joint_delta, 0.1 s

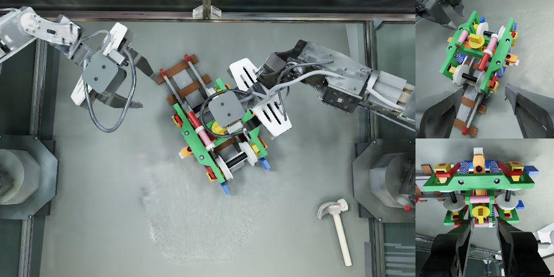R joints -28 3 9 23 67 -65, 123 -69 180, -24 33 -91, -85 -52 3, 30. L joints 46 -9 20 -46 67 97, 161 116 236, -28 -65 -71, -81 56 -18, 45. Camera -4 0 845, 13 -1 -99, 1 -100 1

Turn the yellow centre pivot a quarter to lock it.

R527519459454519541499 L517475524503492487501
